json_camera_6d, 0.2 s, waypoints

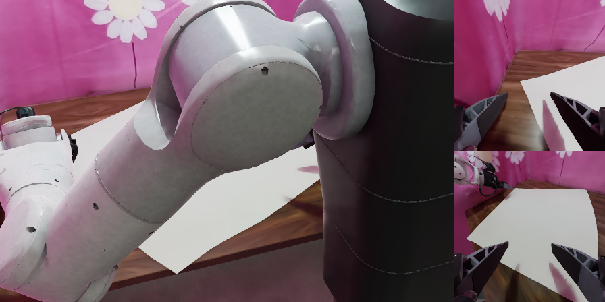R 123 -22 1029, -73 42 54, 38 -39 83, 80. L -380 8 1091, -30 1 95, 93 -22 29, 80. Camera 704, 0 -80 -60
{"right": {"position": [0.123, -0.022, 1.029], "rotation": [-0.561, -0.818, -0.128, 0.385, -0.395, 0.834], "gripper": 0.080}, "left": {"position": [-0.380, 0.008, 1.091], "rotation": [-0.210, -0.976, -0.051, 0.931, -0.216, 0.293], "gripper": 0.080}}

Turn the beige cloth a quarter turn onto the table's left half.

{"right": {"position": [0.050, 0.008, 0.996], "rotation": [-0.673, -0.708, -0.216, 0.182, -0.442, 0.878], "gripper": 0.080}, "left": {"position": [-0.380, 0.008, 1.091], "rotation": [-0.211, -0.976, -0.050, 0.931, -0.216, 0.294], "gripper": 0.080}}
